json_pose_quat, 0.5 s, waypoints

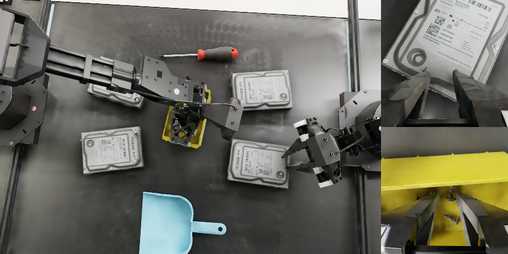R 7 0 23, 2 7 -100, 98 -20 1, 16. L 94 240 44, 27 -65 -71, -92 -39 0, 20. Camera 175 22 774, -20 -3 -98, -7 100 -1
{"right": {"position": [0.007, 0.000, 0.023], "rotation": [0.019, -0.775, -0.631, -0.029], "gripper": 0.016}, "left": {"position": [0.094, 0.240, 0.044], "rotation": [0.210, 0.769, -0.513, 0.318], "gripper": 0.020}}

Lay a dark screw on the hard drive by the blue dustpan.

{"right": {"position": [0.007, -0.001, 0.021], "rotation": [0.017, -0.776, -0.630, -0.028], "gripper": 0.013}, "left": {"position": [0.093, 0.242, 0.042], "rotation": [0.207, 0.772, -0.514, 0.312]}}
